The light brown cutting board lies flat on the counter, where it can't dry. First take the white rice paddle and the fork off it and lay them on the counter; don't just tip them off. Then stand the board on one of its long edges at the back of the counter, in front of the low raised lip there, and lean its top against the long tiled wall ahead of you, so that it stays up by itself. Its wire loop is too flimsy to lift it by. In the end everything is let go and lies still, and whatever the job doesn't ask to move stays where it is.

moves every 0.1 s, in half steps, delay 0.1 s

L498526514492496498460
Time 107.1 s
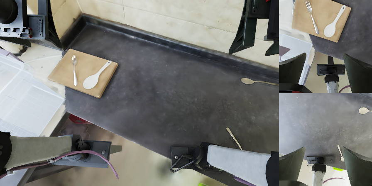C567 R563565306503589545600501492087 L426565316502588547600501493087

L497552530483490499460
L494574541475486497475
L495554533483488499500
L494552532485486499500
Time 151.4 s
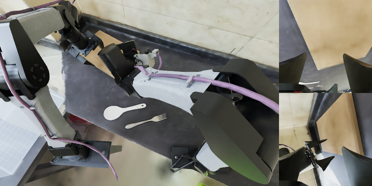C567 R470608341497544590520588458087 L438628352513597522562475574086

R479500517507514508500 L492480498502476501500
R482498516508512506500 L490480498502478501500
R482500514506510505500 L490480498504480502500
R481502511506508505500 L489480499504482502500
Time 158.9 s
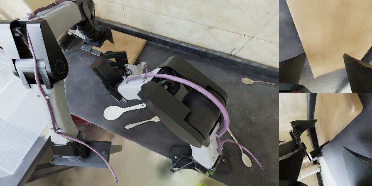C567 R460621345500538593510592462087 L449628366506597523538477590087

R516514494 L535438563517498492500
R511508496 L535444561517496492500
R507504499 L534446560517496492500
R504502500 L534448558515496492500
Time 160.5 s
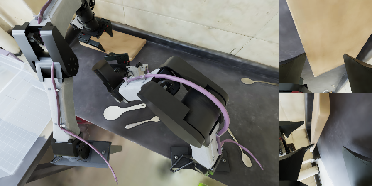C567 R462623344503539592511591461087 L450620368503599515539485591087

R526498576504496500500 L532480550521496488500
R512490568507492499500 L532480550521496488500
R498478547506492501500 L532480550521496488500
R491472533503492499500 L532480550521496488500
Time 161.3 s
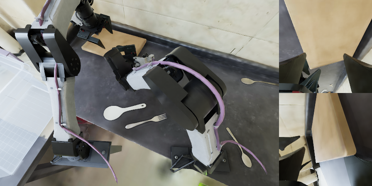C567 R469625356504540592513591460087 L450616371503598518538482591087

R497382543516502512500 L468442460511502492500
R500368547522504515500 L454420465512502493500
R505356551527506517500 L448422478514504493500
R505356551527508517500 L469454481507508494500
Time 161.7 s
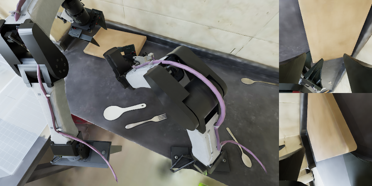C567 R469627356504545589518588455087 L445608367504597524536476590087

R506358549527508517500 L491482482501510494500
R507362550529510518500 L505496485498510495500
R508366548529510518500 L508498484497510496500
R511356552529512518500 L490480480500508496500
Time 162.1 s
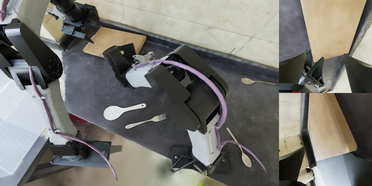C567 R469626356503545589518588455087 L441603367505596528535472589087

R513356552529512518500 L489480481500508496500
R515366549528512515500 L489478486502506496500
R524376551527514513500 L470468484504506495500
R530384554524516509500 L451456477507506494500
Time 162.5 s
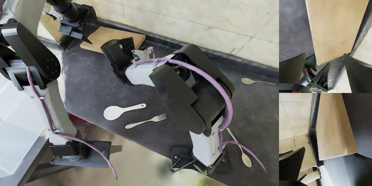C567 R467617359502540592514591460087 L439602365506596527536473589087

R534380558524516509500 L430444476511504496500
R532390550523514508500 L449450481510506498500
R534390554521514508500 L455460474511508496500
R531388557522514506500 L452464471511508494500
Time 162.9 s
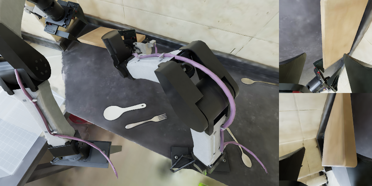C567 R470610364506535594510593465087 L429597363507595529534470589087

R529390556522512506500 L455466470511508494500
R536396564522514506500 L450470470511506496500
R544404571522516506500 L457478469509508495500
R540420561520516505500 L474486475506510496500
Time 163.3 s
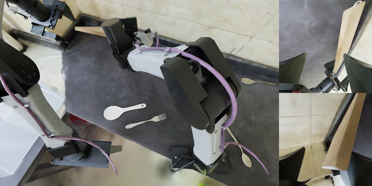C567 R472600370508529595508595470087 L420593359509594533533466588087

R542440566518516504500 L489490486505510498500
R535460567514512502500 L503492495505508498500
R527480570511510501500 L508492497505508498500
R525494565510508498500 L506492496504506497500
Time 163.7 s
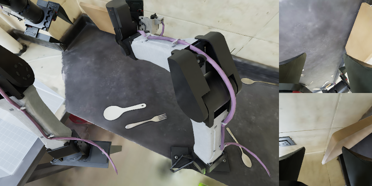C567 R479587381515519597502598480087 L416593356510593534534465587087

R515504547505504498500 L506490496504506500500
R509518537502502496500 L504490497
R503524535500502496500 L504494497
R503526532
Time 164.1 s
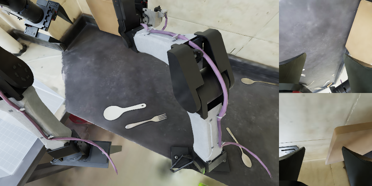C567 R484582389520513597500599486087 L417592356511593535536463586087

R503528530498500495500
R501528527500500496500
R497528525
R493532519498498495500
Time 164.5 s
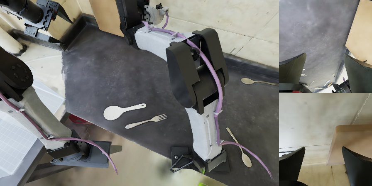C567 R486582394523511597499599489087 L417591355511593536537463585087

R495532520497498496500
R495530520
R494530522
R492532516495496496500
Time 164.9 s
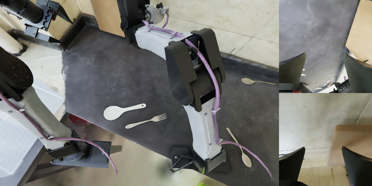C567 R487582396524509597499600491087 L417591356511593536537463585087

R488534512495496496500
R485536508495494496500
R485536508495494496500
R486534507495494496500
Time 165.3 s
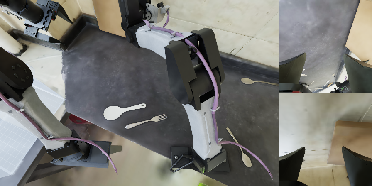C567 R488581397525509596499600491087 L417591356511593536537463585087

R486534507494494495500
R487530505495494496500
R489516504
R491504500
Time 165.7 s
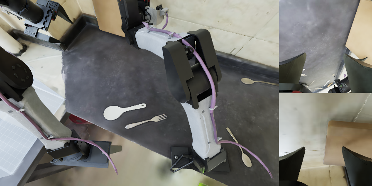C567 R487586397525511596501599489087 L417591356511593536537463585087

R494498499
R496496500
R496496500
hold
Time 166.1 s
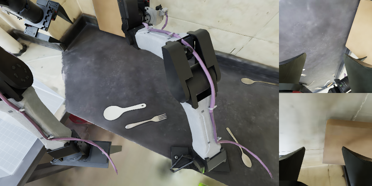C567 R487586398523511597501599489087 L417591356511593536537463585087

hold
hold
hold
R502502505
R506502511
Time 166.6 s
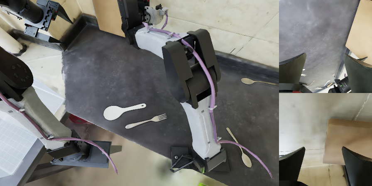C567 R487585398523510597501599489087 L417591356511593536537463585087

R505502509
R508506511
R511506514
R512506512
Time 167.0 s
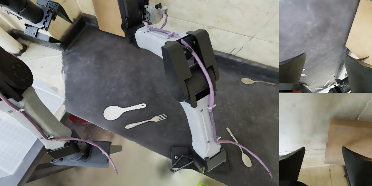C567 R486585399522509597500600490087 L417591356511593536537463585087

R512508512
R515508516
R516510514
R522512519
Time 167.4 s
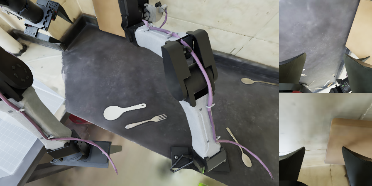C567 R485584400521509597500600490087 L417591356511593536537463585087

R527512522496506498500
R500500500500500500500
R500500500
R504502500
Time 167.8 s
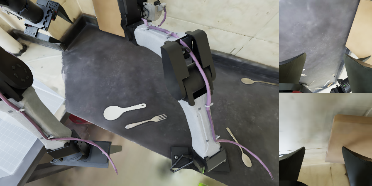C567 R484584401518509598500600490087 L417591356511593536537463585087

R504506500
R504504500
R499504475
R490502451
R494498424
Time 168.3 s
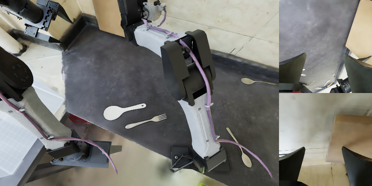C567 R484585400519509598500600491087 L417591356511593536537463585087

R492468404
R498436411506502505500
R509428416508504506500
R514442423506506505500
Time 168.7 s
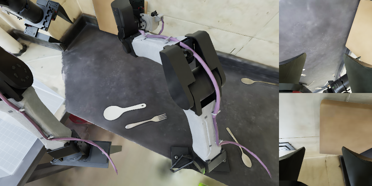C567 R481588390517512598503599487087 L417591356511593536537463585087

R514462427503506504500
R511468434503506504500
R512468446503506504500
R513466453505506504500
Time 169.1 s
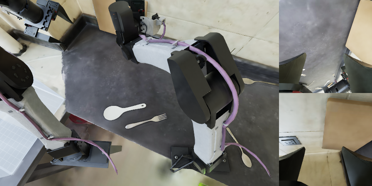C567 R481584379518511598503599488087 L417591356511593536537463585087

R513466458504504506500
R512470461504504506500
R511470463504504506500
R511472463504504506500
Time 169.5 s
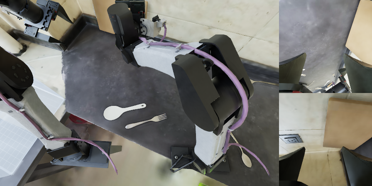C567 R481582375518511598503599488087 L417591356511593536537463585087

R511472463504504506500
R513472464504504506500
R512472470504504506500
R511474476505504504500
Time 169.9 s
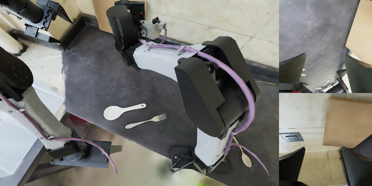C567 R481582373518511598503599488087 L417591356511593536537463585087

R512476479505504504500
R512478479503504504500
R511480481503504504500
R509478480503504504500
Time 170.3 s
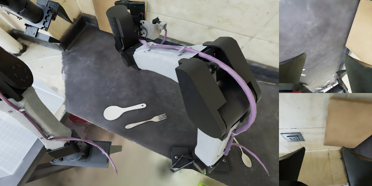C567 R481581372518510598503599489087 L417591356511593536537463585087

R509480485
R507488490
R504500495
R500506500
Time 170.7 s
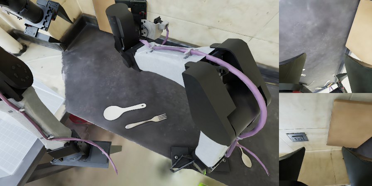C567 R482578370519509598501600491087 L417591356511593536537463585087

R500506500
hold
R497504501
hold
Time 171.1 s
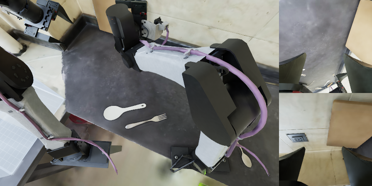C567 R483578370520509598501600491087 L417591356511593536537463585087

hold
hold
hold
hold
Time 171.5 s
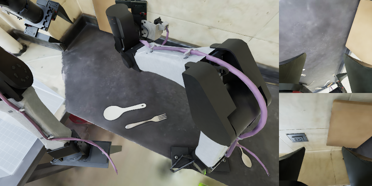C567 R483578370520509598501600491087 L417591356511593536537463585087

hold
hold
hold
hold
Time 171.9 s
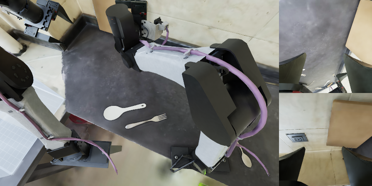C567 R483578370520509598501600490087 L417591356511593536537463585087

hold
hold
hold
hold
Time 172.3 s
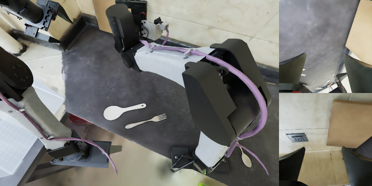C567 R483578370520509598501600490087 L417591356511593536537463585087

done
